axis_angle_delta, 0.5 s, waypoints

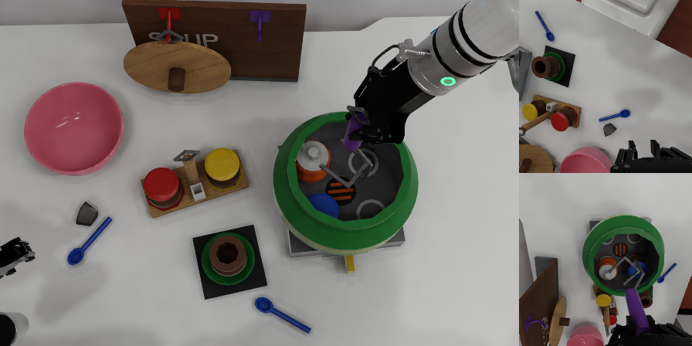R 399 -114 295, -3 40 -92, -100 -7 0, 20. L 278 313 172, 28 -14 -95, -48 84 -26, 26. Camera 99 11 1040, 31 -1 -95, -4 -100 0

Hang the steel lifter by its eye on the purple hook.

right position: -0.4 1.8 1.1; rotation: 0.84 -0.54 0.00 4.4; gripper: 0.0
left position: 0.6 -1.8 1.4; rotation: -0.53 0.09 0.84 4.7; gripper: 3.4
